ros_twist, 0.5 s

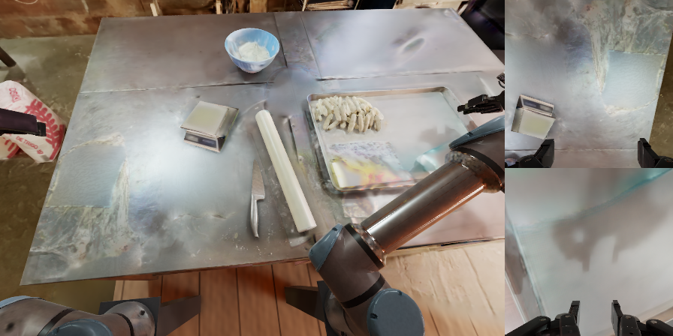R 638 -935 84, 41 32 -85, 9 92 39, 37. L 367 369 420, 46 -1 -89, 1 100 -1, 87. Camera 98 -13 756, 45 -7 -89, -8 -100 3

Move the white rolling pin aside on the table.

right_twist: {linear: {x: -0.066, y: -0.106, z: -0.017}, angular: {x: -0.03, y: -0.32, z: -0.01}}
right_gripper: {position: 0.036}
left_twist: {linear: {x: 0.000, y: 0.000, z: 0.000}, angular: {x: 0.00, y: 0.00, z: 0.00}}
left_gripper: {position: 0.087}
